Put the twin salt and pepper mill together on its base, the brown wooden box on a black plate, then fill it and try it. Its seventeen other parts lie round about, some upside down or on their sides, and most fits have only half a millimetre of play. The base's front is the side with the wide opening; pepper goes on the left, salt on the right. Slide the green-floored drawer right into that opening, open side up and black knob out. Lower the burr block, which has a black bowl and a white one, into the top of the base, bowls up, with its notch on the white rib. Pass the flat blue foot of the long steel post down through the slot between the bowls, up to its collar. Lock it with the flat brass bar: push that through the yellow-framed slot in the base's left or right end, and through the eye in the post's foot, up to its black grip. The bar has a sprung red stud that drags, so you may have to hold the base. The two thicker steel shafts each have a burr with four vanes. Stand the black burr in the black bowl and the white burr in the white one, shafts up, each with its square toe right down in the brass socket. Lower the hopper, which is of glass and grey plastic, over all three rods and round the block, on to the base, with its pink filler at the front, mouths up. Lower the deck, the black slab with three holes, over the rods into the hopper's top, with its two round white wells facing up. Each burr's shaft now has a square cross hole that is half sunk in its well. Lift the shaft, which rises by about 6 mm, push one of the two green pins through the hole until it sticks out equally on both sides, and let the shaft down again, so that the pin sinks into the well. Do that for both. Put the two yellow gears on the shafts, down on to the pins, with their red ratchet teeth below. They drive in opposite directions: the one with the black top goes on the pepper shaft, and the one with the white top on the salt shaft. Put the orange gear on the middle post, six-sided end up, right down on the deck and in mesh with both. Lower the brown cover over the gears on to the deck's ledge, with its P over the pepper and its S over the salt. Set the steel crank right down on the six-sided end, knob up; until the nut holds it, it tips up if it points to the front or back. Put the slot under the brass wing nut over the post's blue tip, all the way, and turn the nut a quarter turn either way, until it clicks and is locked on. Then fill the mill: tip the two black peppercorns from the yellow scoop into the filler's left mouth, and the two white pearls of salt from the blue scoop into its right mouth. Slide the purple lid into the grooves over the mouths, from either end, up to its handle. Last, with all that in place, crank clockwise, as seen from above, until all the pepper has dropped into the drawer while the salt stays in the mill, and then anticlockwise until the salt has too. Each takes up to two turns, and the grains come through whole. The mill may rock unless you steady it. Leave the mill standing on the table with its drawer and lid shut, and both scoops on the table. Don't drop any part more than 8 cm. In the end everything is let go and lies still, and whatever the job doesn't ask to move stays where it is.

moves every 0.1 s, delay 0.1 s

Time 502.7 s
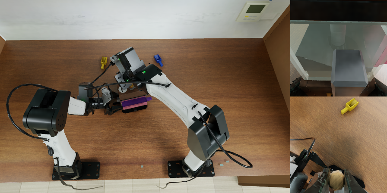C565 R475667355456576548575501567016 L473709342590537523525501403064

R501499505
R501500504
R500499504
R500499503
R500499502
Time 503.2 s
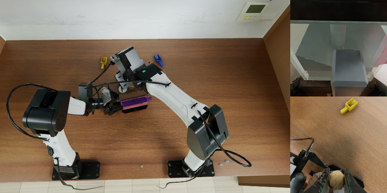C565 R475668356457577547575501567016 L473709342590537523525501403064

hold
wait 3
R508499507
R516499512
R524499513
R527499510
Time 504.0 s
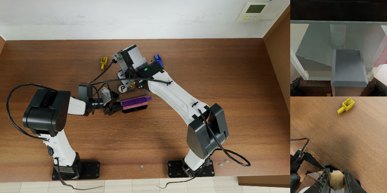C565 R478668359457577548575501566016 L473709342590537523525501403064

R528499502
R531500497
R534500491
R533500486
R531499480
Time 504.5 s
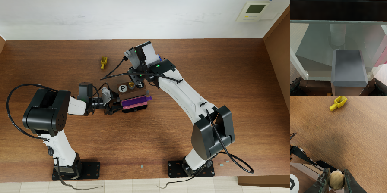C565 R487668361456576547575503567016 L473709342590537523525500403064

R528500475
R522500469
R516500465
R510500463
R505500462
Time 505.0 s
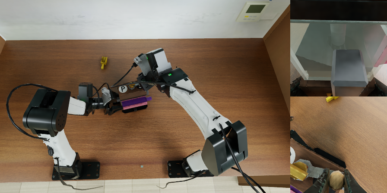C565 R497667353457576548575501566016 L473709342590537523525501403064

R500500462
R494500461
R488501463
R483501464
R476501468
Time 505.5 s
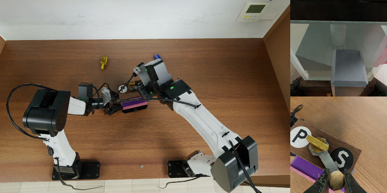C565 R497667343459576550576497565016 L473709342590537523525501403064

R471502470497499503500
R466502475497498503500
R458502475496495505500
R451503479495492506500
R447503484495491506500
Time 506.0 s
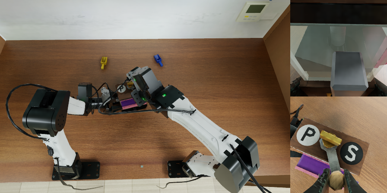C565 R490667338465576554579493561016 L472709342590537524525500403064

R456502497496494505500 L502500499
R469500508498499503500 L502500499
R477500514498501503500
R481500519
R486500522
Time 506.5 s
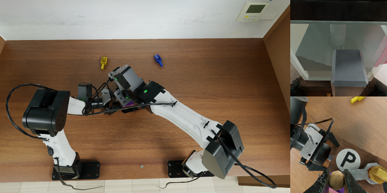C565 R474667339458577548574499567016 L472709343590537524525500403064

R490500525
R497500526
R502500526
R508499524
R512499523
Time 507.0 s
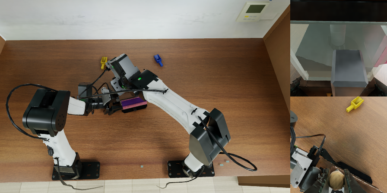C565 R471668350458577548576501565016 L472709342590537524525501403064

R509499514
R510499509
R510499506
R513499508
R509499505
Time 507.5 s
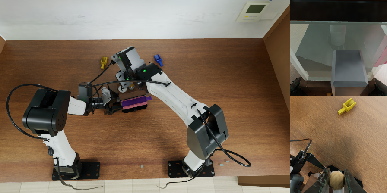C565 R476668357457576548576501565016 L473709342590537523525501403064

R508499502
R508499501
R510499501
R511499501
R512499501
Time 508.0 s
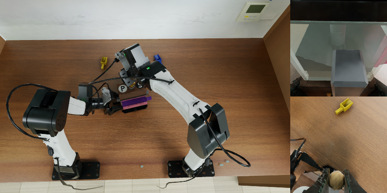C565 R478668359456576548575502566016 L473709342590537523525501403064

R513499501
R512499500
R510499499
R509499498
R508499498
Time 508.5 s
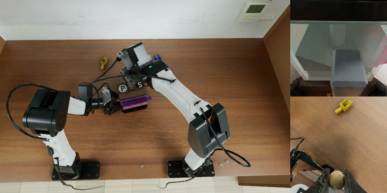C565 R480668360455576547574502567016 L473709342590537523525501403064

R508499498
R508499498
R507499498
R505499498
R502499497
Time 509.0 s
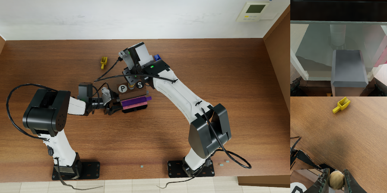C565 R482668360456576547575502566016 L473709342590537523525501403064

R500499497
R499499498
R498499498
R498499498
R498499498
R498499498
R498499498
R498499498
R498499498
R488499495
R478499492500499500500
R474499488
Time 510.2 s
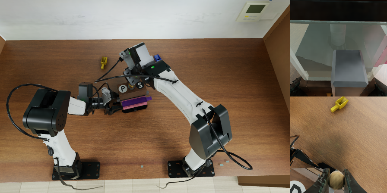C565 R482668360458577549575500566016 L473709342590537523525501403064

R469499485
R472500481
R476500479
R485500477499502502500 L498500501
R492500476499503502500
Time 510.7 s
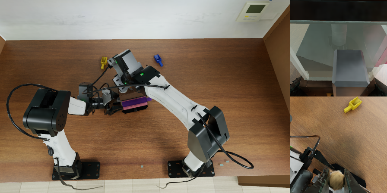C565 R473668352457577547573499568016 L473709342590537522524501403064

R496500473499503502500
R501500475500504502500
R507500476500503502500
R510500478500503502500
R515501482500503502500
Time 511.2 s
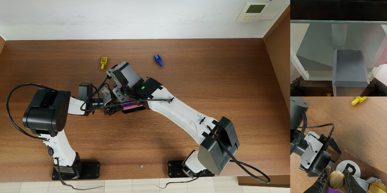C565 R474667340457577547573499568016 L473709342590537522524501403064

R519501486500503501500
R522501490500503501500
R524501493
R525501497
R526501502
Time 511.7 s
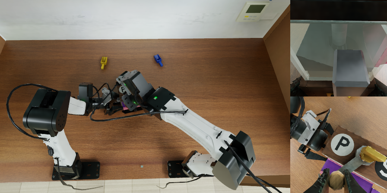C565 R484667334458577549575499566016 L473709342590537522524501403064

R524501507
R523501511
R520502515499497501500
R518502518499497501500
R513502522499496500500
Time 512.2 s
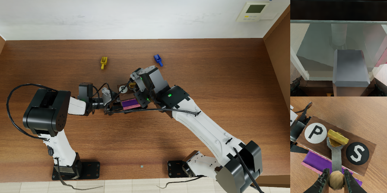C565 R495667338459576550577500564016 L473709342590537522524501403064

R510502526500497500500
R506501533
R504501536
R498501538
R494500538
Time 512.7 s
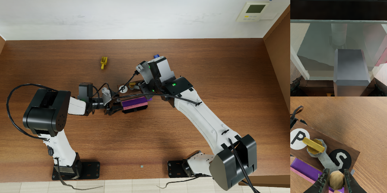C565 R498667346456577547575502566016 L473709342590537522524500403064

R486501535
R479501532
R474501528
R471500526
R467500520
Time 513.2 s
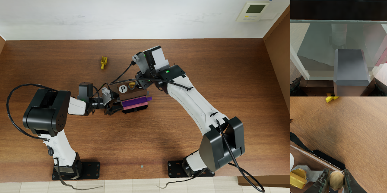C565 R494667356458577548575500566016 L473709342590537522524500403064

R464500515
R464500508
R466501504
R469500501
R474500501499499503500
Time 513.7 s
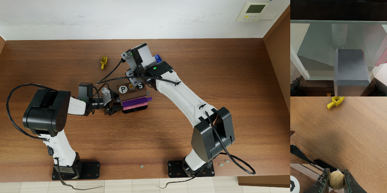C565 R485667359461577550576496565016 L473709342590537522524501403064

R476500500498499504500
R477500498498499504500
R476500497498498504500
R476500496498498504500
R475500495498498504500
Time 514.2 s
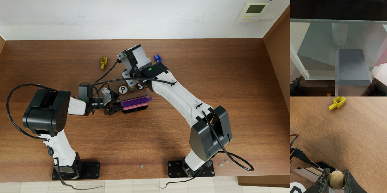C565 R482667359462577550576496565016 L473709342590537522524501403064

R475500494498498504500
R477501495498498504500
R479501496498498505500
R483501499498498504500
R485501499498498504500
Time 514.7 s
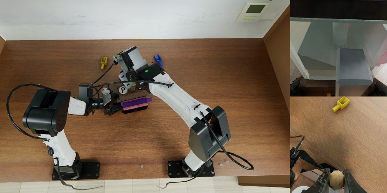C565 R479667357461577551576496565016 L473709342590537522524501403064

R485501500498498504500
R485501500498498504500
R487501500498499504500
R492500501498499503500
R495499502
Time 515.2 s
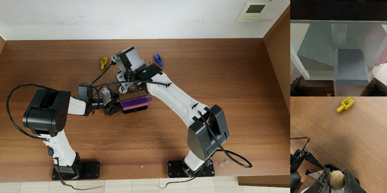C565 R476668356459577549575498566016 L473709342590537522524501403064

R497499502
R498499502
hold
R494500493
R489499485
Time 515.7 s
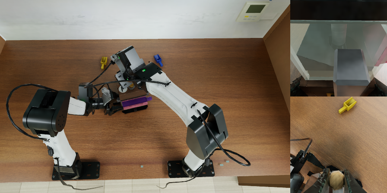C565 R475668356458577548575500566016 L473709342590537522524499403064

R488500476
R489500470
R496501465
R499501462
R506501461
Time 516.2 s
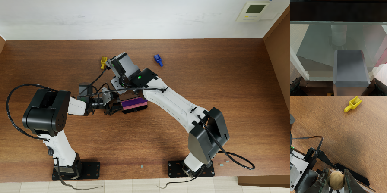C565 R471667349458577549575499566016 L473709342590537522524500403064

R513501464
R520501469
R526501473
R531501479
R534501483
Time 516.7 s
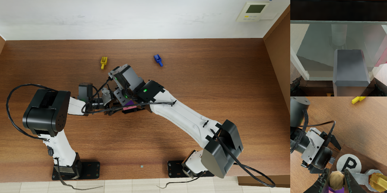C565 R475667338456577547574501567016 L473709342590537523524501403064

R537501489
R539502493
R541502499
R542503505502501496500
R541503512503501496500
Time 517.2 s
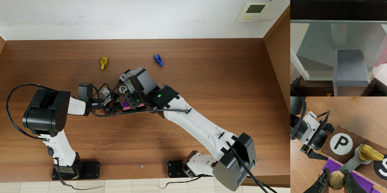C565 R484667334453576545574505567016 L473709342590537523524501403064

R541504517504502495500
R538504523504502494500
R534504527504502493500
R527504531505502493500
R518503533504501494500
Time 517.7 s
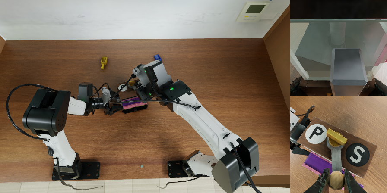C565 R495667341454576545575506566016 L473709342590537523525498403064

R509502533503500495500
R503502532503499496500
R494502528503498497500
R488500523502498498500
R484500519
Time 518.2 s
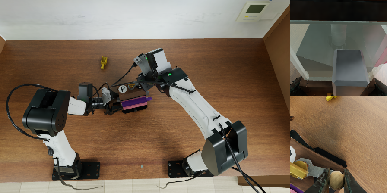C565 R495667354457577547576502565016 L473709342590537523524501403064

R482499517
R479499513
R478499509
R478499503502502498500
R478499500502503498500
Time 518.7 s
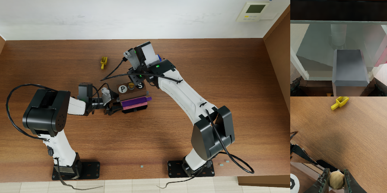C565 R485668360455577546573502568016 L473709342590537523524501403064

R480499495501503498500
R481499491501504498500
R491499495502505497500
R495499494502505497500
R496499492502504498500
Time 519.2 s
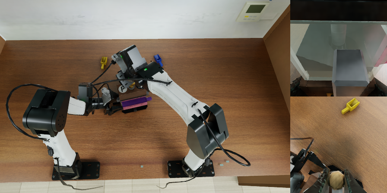C565 R475668357455577546573502568016 L473709342590537523524501403064

R494499489501503498500
R494499489
R495499487
R496499486
R496499483
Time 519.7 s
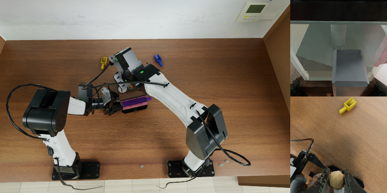C565 R474668356459577549576499565016 L473709342590537523524500403064

R495499481
R497500481
R497499480
R498500482
R500500485
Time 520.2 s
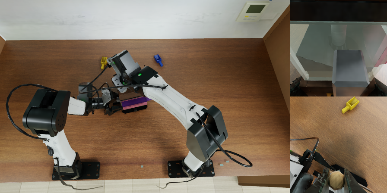C565 R472668353459577549576499565016 L473709342590537523524500403064

R500500487
R501500487
R501500487
R501500488
R502500491
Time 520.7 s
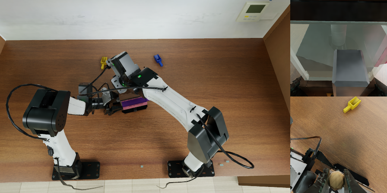C565 R472668351459577549576499565016 L473709342590537523524500403064

R503500496
R503500499
R503500501
R503500501
R503500501
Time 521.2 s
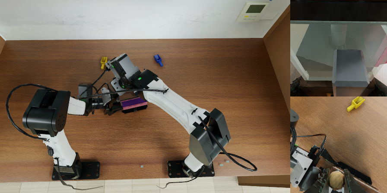C565 R471667349457577548575500567016 L473709342590537523524501403064

R503500501
R503500502
R503500502
R503500502
R503500502
R503500502
R502500501
hold
R500500501500500500490
R499500501
R498500500500500500528 L500500500500500500527
R498500500500500500528 L500500500500500500527
R499499501500500500518 L500501500500500501523
R499499502 L497506503501498504500
